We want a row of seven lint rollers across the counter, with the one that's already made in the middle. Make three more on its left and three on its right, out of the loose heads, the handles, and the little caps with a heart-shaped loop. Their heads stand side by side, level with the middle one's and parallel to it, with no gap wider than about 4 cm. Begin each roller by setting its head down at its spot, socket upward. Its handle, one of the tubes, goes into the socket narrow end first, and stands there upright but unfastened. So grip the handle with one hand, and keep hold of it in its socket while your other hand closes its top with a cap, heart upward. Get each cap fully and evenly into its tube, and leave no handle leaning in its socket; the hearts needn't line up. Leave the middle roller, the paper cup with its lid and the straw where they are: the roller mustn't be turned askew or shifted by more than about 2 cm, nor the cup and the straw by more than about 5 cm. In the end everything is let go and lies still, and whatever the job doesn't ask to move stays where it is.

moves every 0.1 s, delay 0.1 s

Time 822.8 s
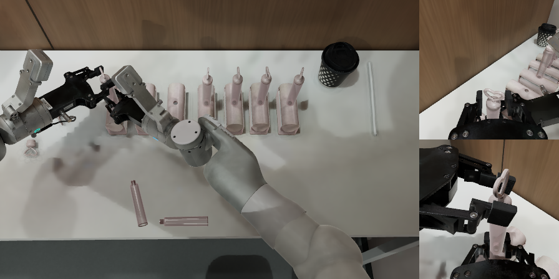C565 R446698368428534560564499577020e548664270 L449677368570522568570501428033e382628253

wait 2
R500500500500500500514 L498499498
R500500500500500500514 L496498496
R507496494500500500522 L492497492500500500509
R515488491500500501513 L490496489500500500509
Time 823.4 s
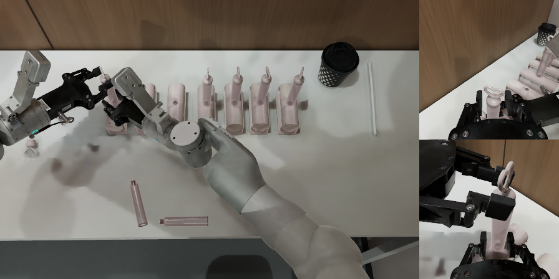C565 R447699366428535560563499577036e551665269 L447677366570522568570501428036e380627251

R521487485502499501507 L484494484501501501506
R523486481505498500500 L479494479501502503500
R517491482509493498500e535500499 L482498485501503506500
R510495484513489496500e528493503 L489502491501504509500
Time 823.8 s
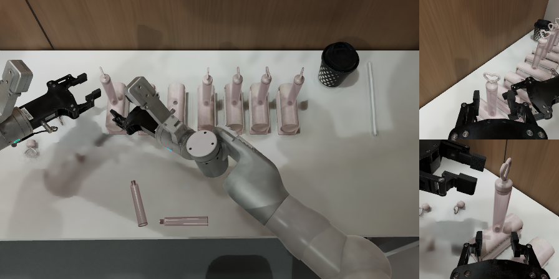C565 R454696359426534559561495579043e561669267 L441675360571524567568504427042e377626246

R508494487515488494500 L493503495501505511500
R506490488516488495500 L492503497502504511500
R505491488515488495500 L493504498502504511500
R505493488515488495500 L493505497501505511500
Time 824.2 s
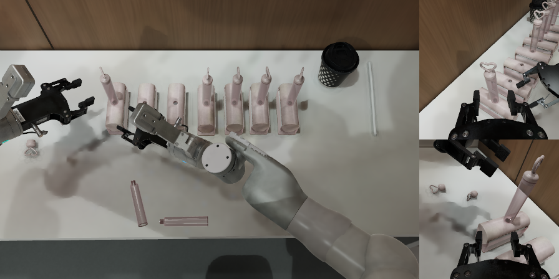C565 R457697352420530551545474586043e571667267 L438678358571533562561516422042e377624244

R504492488515487495500 L494504499502505511500
R504494488515487494500 L495504500502505511500
R504493489515488495500 L497505499501505511500
R504493489515488495500 L496505500501505511500
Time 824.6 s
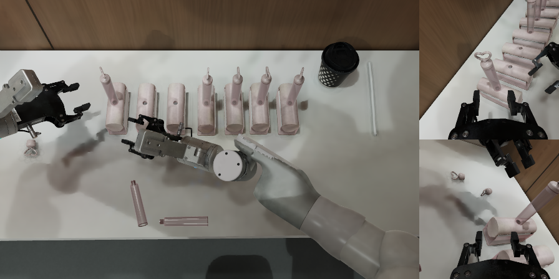C565 R458699344413529540523452585043e577663268 L435681357568545558550529418042e377622245

R505494489515487495500 L496505500502506511500
R504493489515487495500 L496505500502506511500
R505494490514487495500 L497505500501505511500
R505494489514487495500 L497505500501505512500
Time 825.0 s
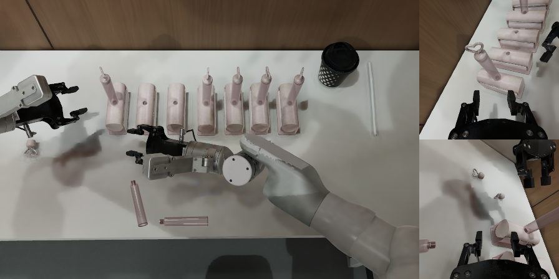C565 R460699339410530530505437577043e580660270 L434683356565553554539537416042e378621247

R506494491515487495500 L497505500502506512500
R506495490514487495500 L498504500502506511500
R506495491514487494500 L497505500501506511500
R506495490514487494500 L497505501501505511500
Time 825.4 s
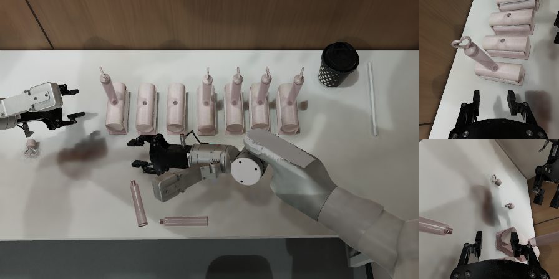C565 R462700332408534518485424563043e582657271 L432686356560563550524545414042e379619248

R505494491514487495500e503492503 L496505501501505511500
R505495490514487495500e502492503 L497505500501506511500
R505494491513487495500 L497505501501506512500
R506493491513486495500 L496505501501506512500
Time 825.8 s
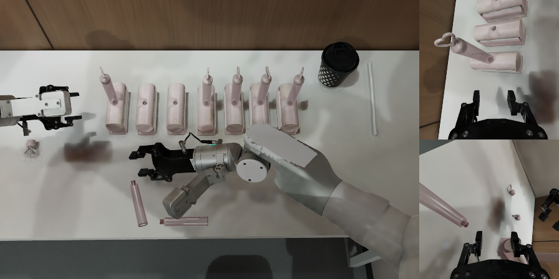C565 R464702327409541508466417544043e583654272 L430689356552571546509549414042e380617251

R505493491514486495500 L497504501501506511500e502500504
R506495492514486495500 L496505501501505511500e502500504
R506494491513486495500 L498505501502505510500
R505494491513486495500 L498506500501506511500
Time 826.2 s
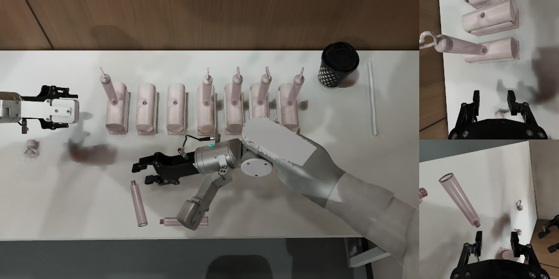C565 R467703321413549497452415520043e583649274 L428692356543579544494551414042e381616253

R504493490513485495500 L498505500501506511500
R504494490513485495500 L498504500501506511500
R503493491513485495500 L497505500501506512500
R504494490512485495500 L497505501501506512500
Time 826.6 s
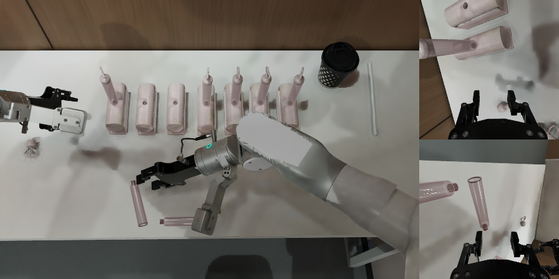C565 R470704317419558489442419495043e582645276 L426695356533584543478551417042e383615255

R504493490512485495500 L498505500500507511500
R504494491512485494500 L497505500500506511500
R504494491512485494500 L497505501501506511500
R504494491512485495500 L497505501501506511500
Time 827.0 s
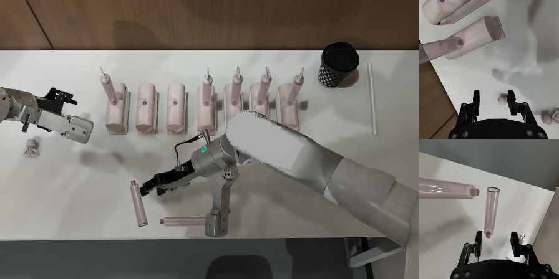C565 R472705313428568483438427470043e581642278 L424697357522588542462547420042e385613257

R504495491512485495500 L497505500501506511500
R504495492512484494500 L497505500501506511500
R505494492512484494500e493477507 L497505500500506511500
R505494493511485494500e494474507 L497505501500506512500
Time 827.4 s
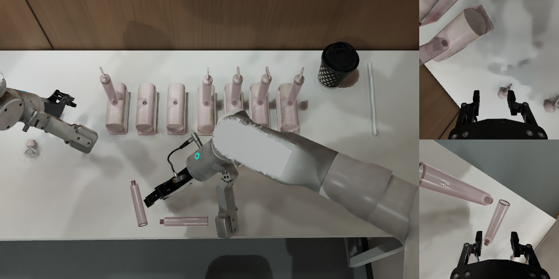C565 R475706308439577481441440446043e579638280 L422700357511590542449541425042e387611260

R506495494512485494500 L497505501501507512500
R506496493512484494500 L497506500501507511500
R506496493511484494500e491473505 L496505500501506511500
R505495493511484494500e489467505 L497505501501506511500
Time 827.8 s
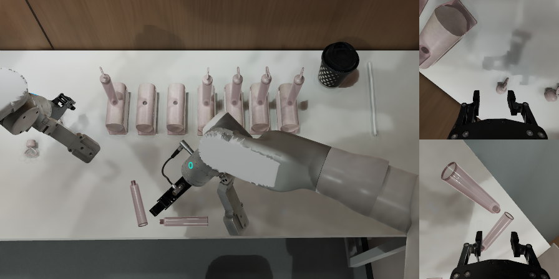C565 R477707305451585482450455426043e577631282 L420702357499590543436532431042e390610262

R507496496512484493500 L497505500500506511500
R507496495511485493500 L497505500500506511500
R507496495511485493500 L497505501501506511500e503505504
R506496495511484494500e486466501 L496505500501506511500e502507503
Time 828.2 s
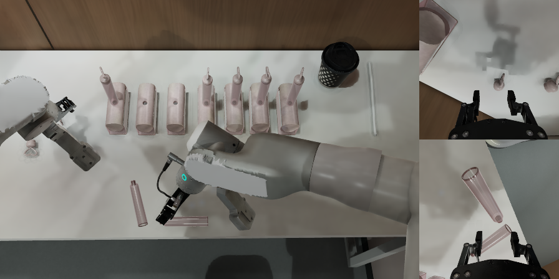C565 R480707303463592486465472411043e573621283 L417704358488588545425521437042e393609265

R507497495510484494500e484462500 L498507499500506510500
R509496499511485493500 L498506500500506509500
R505496500507491495500 L499504499500504506500
R503496498507490496500 L498504499500503506500
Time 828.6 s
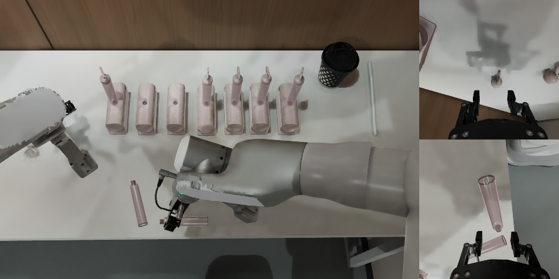C565 R483708301474596492483487402043e567610283 L416706359479585548418511444042e394611267

R506497498509487495500e488477497 L497505500500505509500e502507503
R503496498506491496500e489478497 L499504499500504506500e499509501
R504495501505493496500 L502505498499502503500
R504496500506491496500 L498503499500503505500
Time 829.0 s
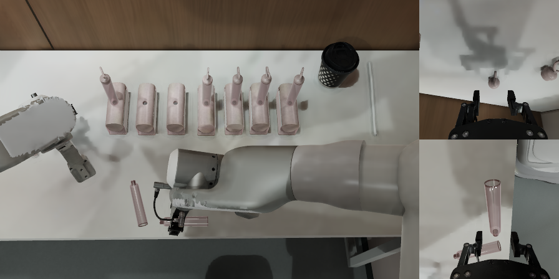C565 R485708300481598497496496400043e564605283 L414707359473583549415503448042e395612268

R502496499504494498500 L499502500500502504500
R500496500 L500502498
R500496502
R501496502
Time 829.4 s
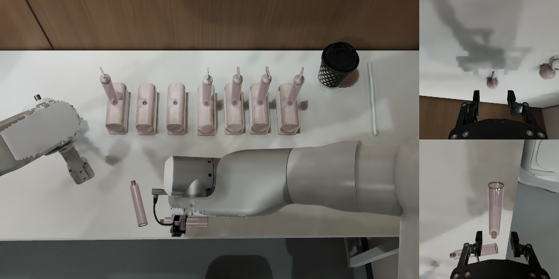C565 R485708299483598499502499400043e563604283 L414708359471582550414500450042e395613268

R500496502
R500496502
R500496501
R500497501
R500499500
hold
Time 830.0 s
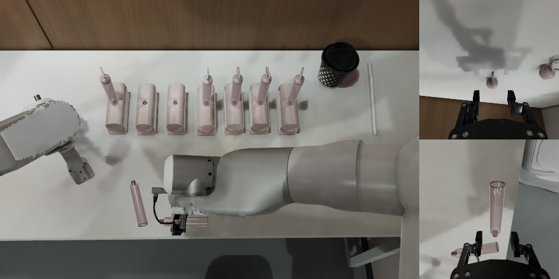C565 R485707300483598500502500400043e563603282 L414708359471582550414500449042e396613268

hold
R498513500 L496510506
R496526500 L492521513
R496531497 L491524513
R497528496 L492520511
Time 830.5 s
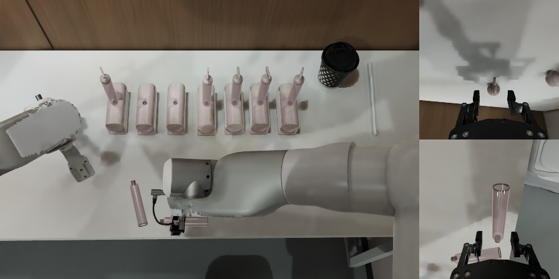C565 R484712300483598500502501400043e561606283 L413713362471582550414501449042e397615270

R498517498499500500460 L495511506500501500460e501512502
R499508497499500500460 L497504502500501500460e498507499
R499503498500500500471 L499500500500499500470
R500503497500500500481 L499499500500499500480
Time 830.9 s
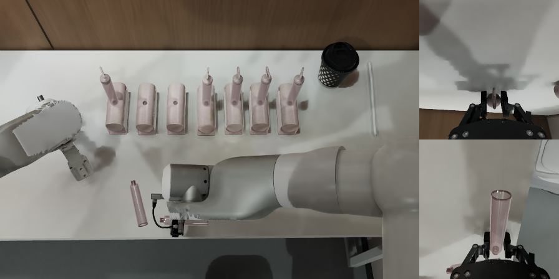C565 R484717301483599501502501400020e560610284 L411717364471582550413500450021e399619271

R499503496499500500481 L500499501500500500480
R499503497499500500481 L500499501500500500480
R499492498498502501490 L501489501500499499490
R499481498497504501490 L502479500500499498490
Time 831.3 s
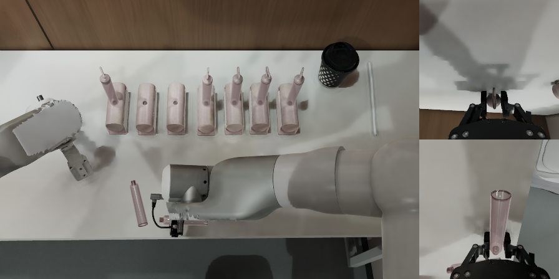C565 R483717300482598500501500400020e560610284 L411717364471582549414500450021e399619271

R498479504494509503490 L505477500500497496490
R496483508492514506490 L506482498500494494490
R498489511492516506490 L508486498499494494490
R497493508491516506490 L508486498499494494490
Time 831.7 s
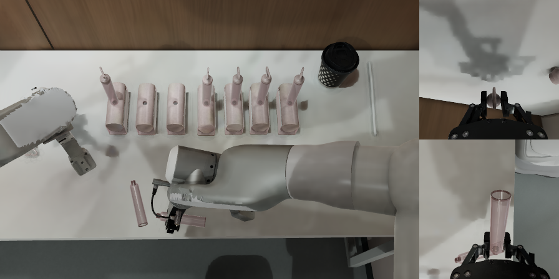C565 R482710300476597493487490401020e564609284 L413710363474584547417505445021e397616270

R497495507490516506490 L508486499499494494490
R497495508490516506490 L508487498500493494490
R497496509490517506490e508503499 L508487498500493493490
R497496509490516506490e507502499 L508488498499494493490
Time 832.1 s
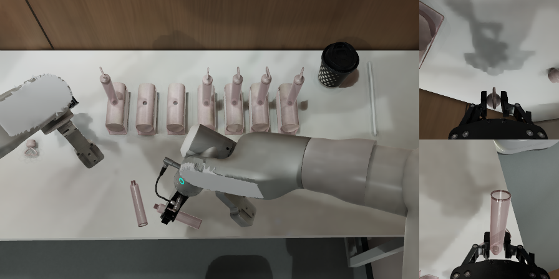C565 R480707303464592486466473410020e569613284 L417705361477588543423511437021e396615269

R500496512491516505490 L507487498499494493490
R498495512491516506490 L507487498499493493490
R497497509490516506490 L507487498499493494490
R497497510490516506490 L508488499499494494490
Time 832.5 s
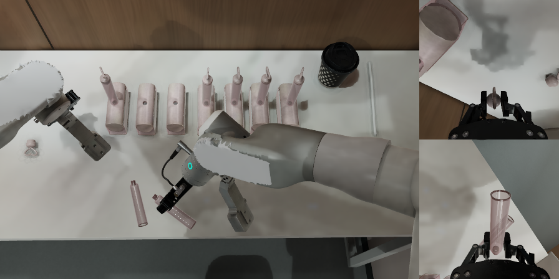C565 R479705306451585482449455427020e573616283 L421701359483591538432517429021e396613268

R497498511490516506490 L508488499499493493490
R497498511489516506490e506506499 L507488498499493493490
R498498511489515506490e506506499 L507488498499493493490
R500499512490515505490 L507488498499493493490
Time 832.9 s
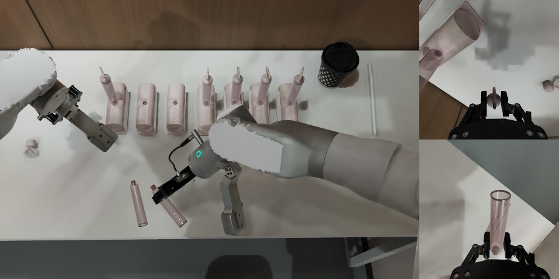C565 R477703310439577481440439448020e576619282 L425697358489593534441522422021e395613268

R499499512489516505490 L508487498499493493490
R497498512489516506490 L507487498498493493490
R498499513490515506490 L507488499498493493490e502491500
R499499512489515505490 L507488499499493493490e502489499
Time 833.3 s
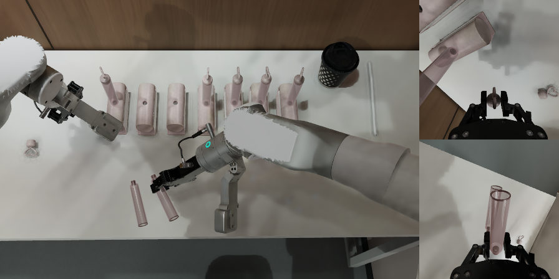C565 R475701315428568484437427472020e579622282 L429693357497595530452525416021e395612268

R498499512489516505490 L507487499499494494490
R498499513489515506490 L508488498499494494490
R499499512488515506490 L508488498499493493490
R499499514489515505490 L508488498498494493490
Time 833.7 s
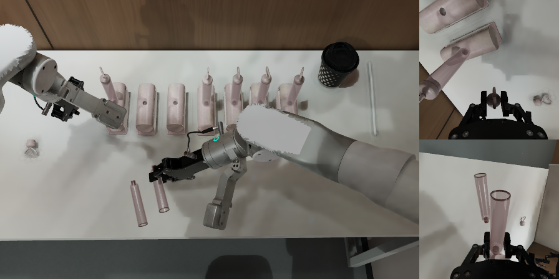C565 R474700320419558491441419499020e582626281 L433688356503596528462527411021e395609267

R498499513489515505490 L508488498498494493490
R498499513488515506490 L508488499498493493490e501491499
R499500513488514506490e507515496 L508488499498493493490e502490499
R499500513488514506490 L506487500499493494490
